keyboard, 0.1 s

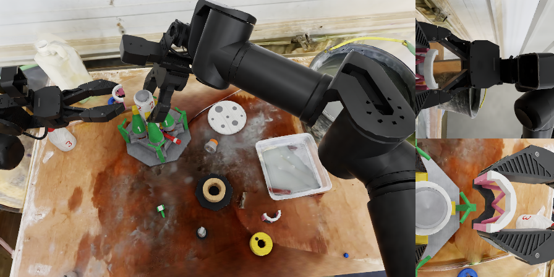R -154 606 383, -49 86 -13, -25 0 97, 74. L -209 532 365, 97 6 22, 22 2 -97, 45. Camera 761, 0 90 44, 100 0 0

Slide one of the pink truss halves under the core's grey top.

R> x42 L> d1 f1 x45
